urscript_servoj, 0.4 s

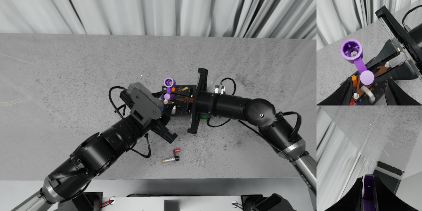R joints 26 81 -71 55 40 82, 296 7 213, 37 79 -49, -89 14 -44, 11. L joints -50 67 -67 12 32 -14, 268 37 253, 70 -59 -39, -66 -75 -5, 38. Camera 61 52 740, 37 0 -93, 2 -100 0
servoj([0.4488, 1.4107, -1.2308, 0.9564, 0.7032, 1.4373]) # right
rq_move(227) # right
servoj([-0.8696, 1.1631, -1.1739, 0.2172, 0.5653, -0.2365]) # left
rq_move(157) # left

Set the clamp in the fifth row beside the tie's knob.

rq_move(255) # right
servoj([-0.8589, 1.1835, -1.1788, 0.2098, 0.5229, -0.2360]) # left
rq_move(160) # left
